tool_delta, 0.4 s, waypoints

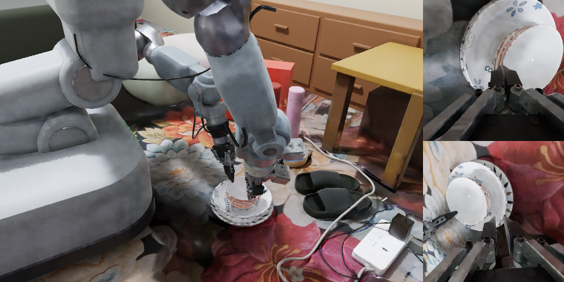R 104 607 696, -2 92 39, 6 39 -92, 13. L 66 667 842, 25 93 -27, 62 -37 -69, 2. Camera 758, 0 53 85, 100 0 0

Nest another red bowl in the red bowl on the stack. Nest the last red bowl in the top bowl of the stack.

R500499500500500500540 L500500500500500500539
